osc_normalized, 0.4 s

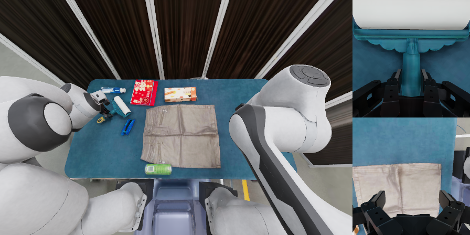R 322 -245 304, -3 1 -100, -100 0 3, 85. L 478 469 33, 8 -10 -99, -74 -67 0, 29. Camera 151 -4 837, 37 3 -93, 5 -100 -1

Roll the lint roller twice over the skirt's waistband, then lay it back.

[0.000, 0.000, 0.000, 0.000, 0.000, 0.000, -1.00, 0.002, -0.002, 0.004, 0.000, 0.000, 0.000, 0.99]
